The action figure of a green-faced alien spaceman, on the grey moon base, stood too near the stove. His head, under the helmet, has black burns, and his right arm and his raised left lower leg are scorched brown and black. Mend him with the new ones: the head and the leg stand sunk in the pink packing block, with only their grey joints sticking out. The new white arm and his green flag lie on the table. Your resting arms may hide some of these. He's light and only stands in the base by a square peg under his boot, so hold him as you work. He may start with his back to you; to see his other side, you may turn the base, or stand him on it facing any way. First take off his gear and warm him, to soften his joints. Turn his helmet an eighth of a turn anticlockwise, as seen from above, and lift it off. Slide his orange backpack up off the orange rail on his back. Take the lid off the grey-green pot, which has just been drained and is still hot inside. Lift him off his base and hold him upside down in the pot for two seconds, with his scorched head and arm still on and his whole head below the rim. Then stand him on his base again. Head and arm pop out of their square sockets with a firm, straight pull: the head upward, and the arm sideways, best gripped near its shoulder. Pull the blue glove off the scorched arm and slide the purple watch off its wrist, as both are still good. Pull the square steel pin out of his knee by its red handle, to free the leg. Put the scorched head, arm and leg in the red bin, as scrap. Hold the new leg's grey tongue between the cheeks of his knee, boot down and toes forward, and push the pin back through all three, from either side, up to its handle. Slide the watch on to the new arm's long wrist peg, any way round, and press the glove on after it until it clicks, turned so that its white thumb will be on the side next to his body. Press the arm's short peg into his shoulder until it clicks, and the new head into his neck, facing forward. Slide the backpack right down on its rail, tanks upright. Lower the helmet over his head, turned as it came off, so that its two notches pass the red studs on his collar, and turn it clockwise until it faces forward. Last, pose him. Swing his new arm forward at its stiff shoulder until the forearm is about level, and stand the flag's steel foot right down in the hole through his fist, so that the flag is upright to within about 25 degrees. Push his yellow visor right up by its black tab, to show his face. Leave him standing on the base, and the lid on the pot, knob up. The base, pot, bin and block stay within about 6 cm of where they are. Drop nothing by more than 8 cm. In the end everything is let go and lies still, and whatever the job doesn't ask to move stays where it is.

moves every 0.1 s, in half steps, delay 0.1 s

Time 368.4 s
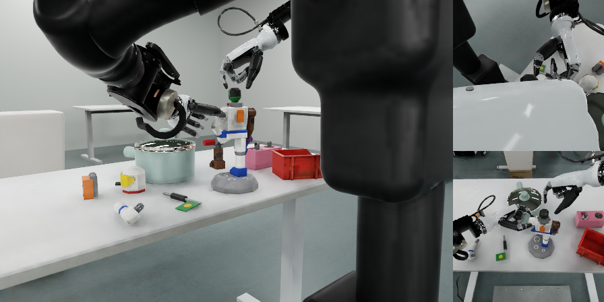C510 R507501476480564426404500526046e608464494 L496518465587500549451501587026e460484355

L499496502
L499496502
L502496501
L502496501
L499496502
L499496502
L502496501
L502496501
L499496502
L499496502
L502496501
L502496501
L499496502
L499496502
L502496501
L502496501
L499496502
R494508490497500496500 L499496502
R489516481497498492500 L502496501
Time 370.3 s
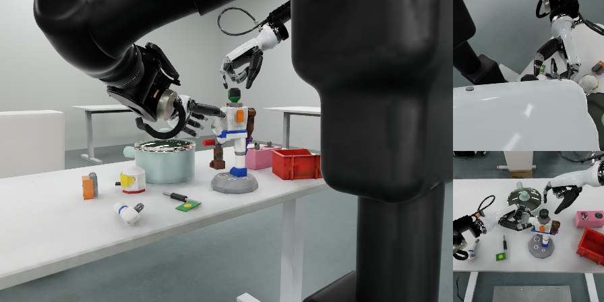C510 R507501476479564426404500527046e607465494 L496518465587500549451501587026e460484355

R490522470497498492500 L502496501
R490522468 L499496502
R494520472 L499496502
R498518477 L502496501
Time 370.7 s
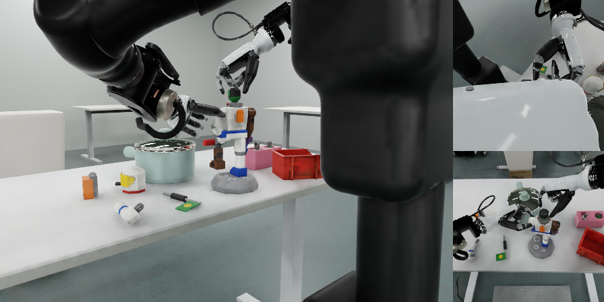C510 R505505472482564426404503526046e604466493 L496518465587500549451501587026e460484355

R500510487500498500460 L502496501
R500506491498498499460 L499496502
R500502496498500499473 L502496501
R500502496500500500476 L502496501
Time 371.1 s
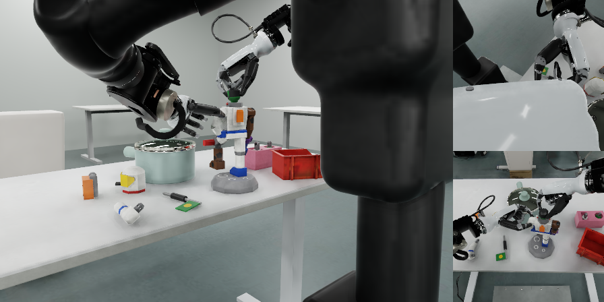C510 R505506471482564425404503526028e603467493 L496518465587500549451501587026e460484355

R500502496500498500476 L502496501
R500502496500498500476 L502496501
R500502496 L502496501
R500502496 L502496501
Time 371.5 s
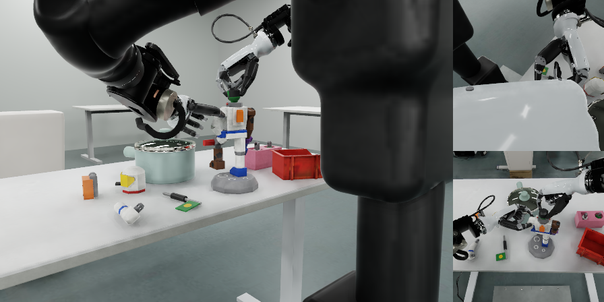C510 R505506471482564426403503526028e603467493 L496518465587500549451501587026e460484355

R499502497 L502496501
R499502497 L502496501
R500500496 L502496501
R500496496 L502496501
R499488497
R499482497
R497476496e496476503
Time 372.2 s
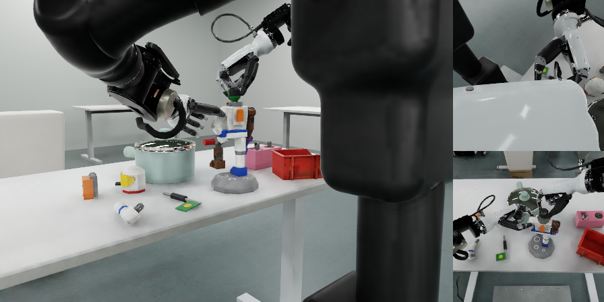C510 R505506471483564426404504526028e603466493 L496517466587499549451501587026e460484355

R497472496e497474501
R495466497 L498504499
R493464496 L496508498
R494470495 L496514498
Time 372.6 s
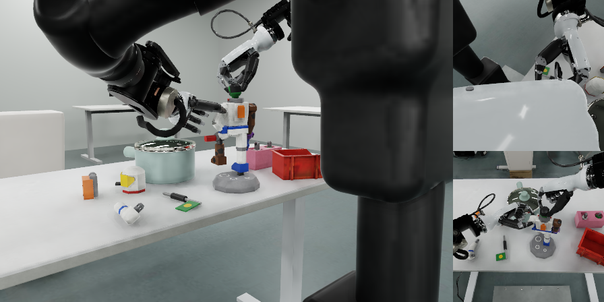C510 R506503471484565426404506526028e603463494 L497515466588498548452499588026e460484355

R494476495 L496516495
R497494496 L499510497
L499506497
L499506497
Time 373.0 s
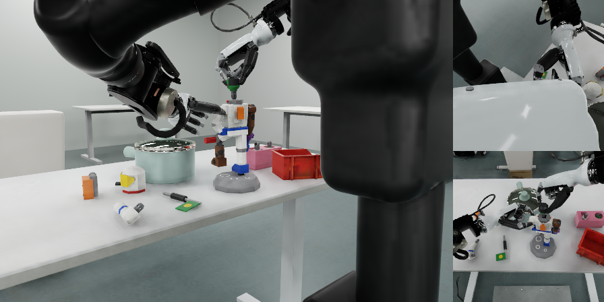C510 R505500470482564425403503526027e603461494 L496517466587499549451501587026e460484355

L499506497
L499506497
L499506497
L499506497
L499504497
L499504497
L498504499
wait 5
R505496507504500497490
R511490514507498495490
R519492525513498493490
R527498532518496491490
R551516546531492484490e522456500
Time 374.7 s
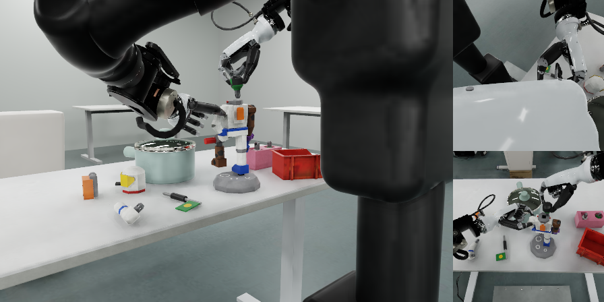C510 R507499473487570429403506524027e603459494 L496517466587499549451501587026e460484355

R569532558539490477490e530448498
R578534567541488476490
R583542565540486475490
R592554558536484473490
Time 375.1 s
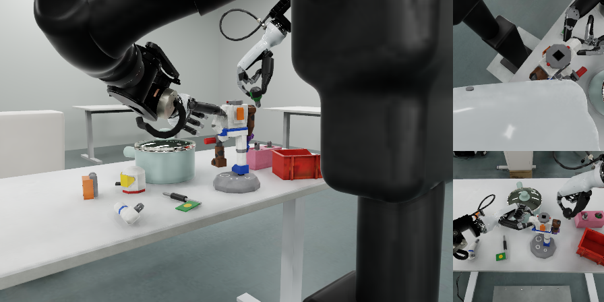C510 R522507485506587451403517519027e608451493 L496517466587499549451501587026e460484355

R591556555534484473490e532468494
R591560551530486473490e527468491
R582548551528484476490
R586560542524484474490
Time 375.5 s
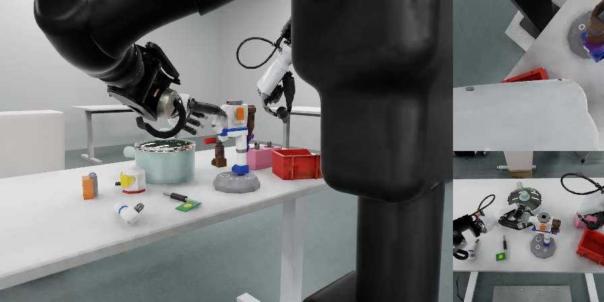C510 R543522498532592478407536513027e614448492 L496517466587499549451501587026e460484355

R587568536522486475490
R576572523514488478490
R561570513509490482490e499508502
R535564502505494491490e489512503
